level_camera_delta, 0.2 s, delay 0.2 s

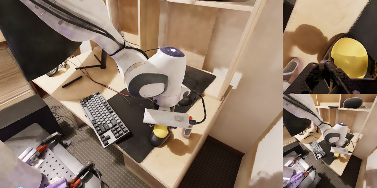R 74 524 385, -2 100 -1, -98 -2 19, 56. Camera 619, -1 65 76, 100 1 0

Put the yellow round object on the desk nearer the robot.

R522497444501512498460
